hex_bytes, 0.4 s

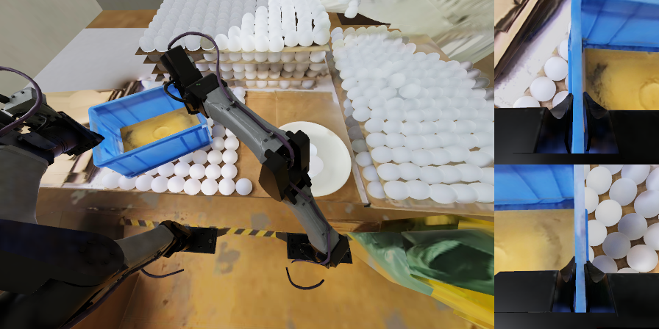R -204 388 414, -43 58 70, 88 8 47, 8. L -489 359 257, -35 54 77, 88 -10 47, 11. Camera 564, -2 91 40, 100 2 0

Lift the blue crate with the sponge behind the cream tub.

80A80F7F880280380AFEE8038137FC800800800FFF
